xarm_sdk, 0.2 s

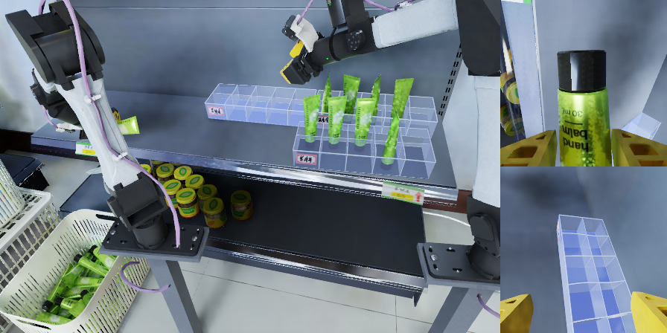R 410 62 654, 41 80 -43, 90 -29 32, 62. L 317 533 509, 64 -16 -75, 76 1 65, 32. Camera -416 1 1016, 75 17 -64, 16 -98 -8
right.set_servo_cartesian([409.7, 62.2, 653.6, 143.5, -57.4, 104.3])
right.set_gripper_position(565)
left.set_servo_cartesian([316.8, 533.2, 508.7, 139.1, 7.7, 84.4])
left.set_gripper_position(297)

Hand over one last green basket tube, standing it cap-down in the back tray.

right.set_servo_cartesian([408.5, 89.8, 656.0, 137.5, -57.9, 113.7])
right.set_gripper_position(567)
left.set_servo_cartesian([335.2, 495.8, 531.6, 136.5, 15.9, 80.8])
left.set_gripper_position(0)
